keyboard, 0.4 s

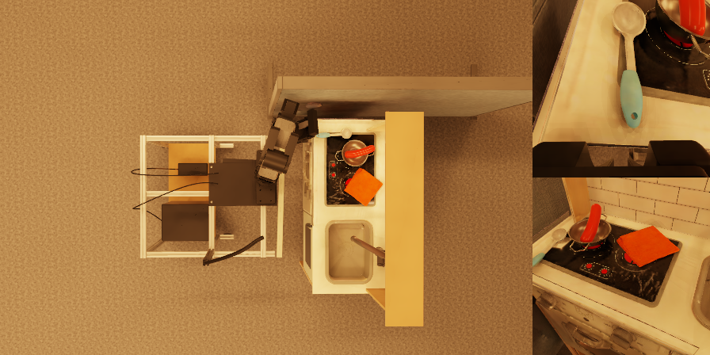R 210 2060 129, 71 68 -17, 5 -29 -96, 17. Camera 2009, 3 100 -1, 100 -3 0

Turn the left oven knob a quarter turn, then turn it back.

> f3 q3 x17
